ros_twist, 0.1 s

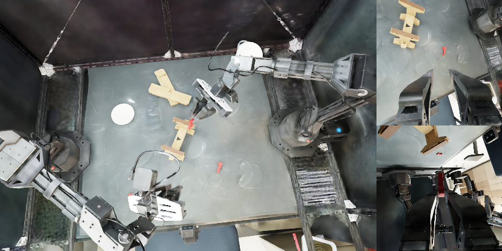R 26 -55 232, -48 62 -62, -86 -49 17, 8. L -183 25 263, 49 -46 -74, -24 -89 39, 25. Camera -222 -22 923, 31 -2 -95, -10 -99 -2

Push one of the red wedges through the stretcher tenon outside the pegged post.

right_twist: {linear: {x: 0.081, y: -0.019, z: -0.038}, angular: {x: 0.13, y: -0.59, z: 0.43}}
right_gripper: {position: 0.000}
left_twist: {linear: {x: 0.000, y: 0.000, z: 0.000}, angular: {x: 0.00, y: 0.00, z: 0.00}}
left_gripper: {position: 0.026}
